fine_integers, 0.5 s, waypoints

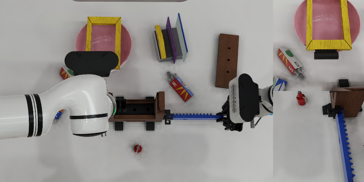R 349 -212 38, -1 37 -93, 100 0 -2, 8. L 365 73 111, 26 0 -97, 0 -100 0, 18. Camera 165 5 950, 27 0 -96, 0 -100 0
34856,-21150,3788,-20125,-19966,-3723,778,36527,7265,11097,31130,-63,4052,1779

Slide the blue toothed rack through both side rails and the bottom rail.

34791,-18527,3711,-20076,-20029,-3715,0,36527,7256,11104,31120,-81,4054,0
